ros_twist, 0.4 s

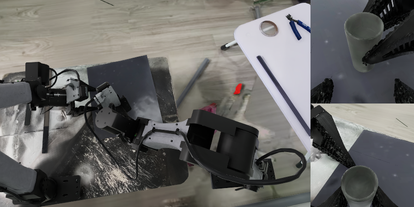R 283 130 38, 76 45 -47, 51 -86 0, 27. L 284 171 14, 7 -85 -53, -100 -9 0, 67. Camera 55 2 727, 27 -6 -96, -7 -100 4

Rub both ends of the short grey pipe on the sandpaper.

right_twist: {linear: {x: 0.000, y: -0.167, z: 0.000}, angular: {x: -0.02, y: -0.04, z: 0.05}}
right_gripper: {position: 0.000}
left_twist: {linear: {x: 0.000, y: 0.000, z: 0.000}, angular: {x: 0.00, y: 0.00, z: 0.00}}
left_gripper: {position: 0.067}
